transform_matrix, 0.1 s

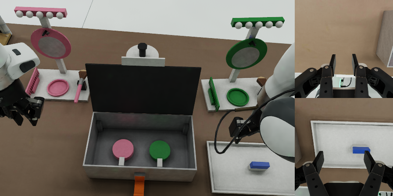R 370 -256 121, 2 0 -100, 8 -100 0, 75. L 341 330 181, 0 0 -100, 4 -100 0, 34. Camera 36 4 733, 59 4 -81, 9 -100 1
right matrix: 0.997 0.076 0.017 0.370 0.076 -0.997 0.003 -0.256 0.017 -0.001 -1.000 0.121; gripper: 0.075
left matrix: 0.999 0.043 0.005 0.341 0.043 -0.999 0.001 0.330 0.005 -0.001 -1.000 0.181; gripper: 0.034

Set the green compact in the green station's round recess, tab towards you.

right matrix: 0.999 0.049 -0.002 0.366 0.049 -0.999 -0.006 -0.243 -0.002 0.005 -1.000 0.138
left matrix: 0.999 0.043 0.005 0.341 0.043 -0.999 0.001 0.330 0.005 -0.001 -1.000 0.180
